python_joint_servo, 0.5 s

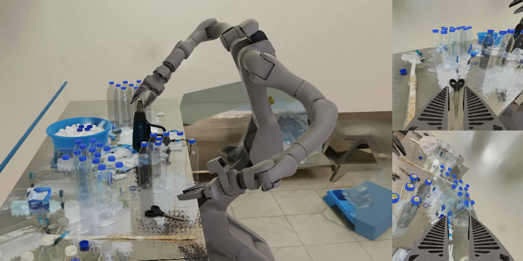R joints 78 -82 -164 -147 40 -18 3, 341 -26 300, 55 67 -50, 78 -20 59, 46. L joints 133 34 -49 -98 -39 -8 -61, 160 467 108, 76 -47 -44, -53 -85 0, 32. Base. Camera 223 1819 845, -7 -94 -34, -100 8 0
right.servo_j([1.355, -1.439, -2.866, -2.562, 0.691, -0.318, 0.049])
right.gripper.move(0.046)
left.servo_j([2.318, 0.601, -0.852, -1.712, -0.679, -0.139, -1.060])
left.gripper.move(0.032)
base.move(0.000, 0.000, 0.000)

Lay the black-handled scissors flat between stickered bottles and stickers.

finish()
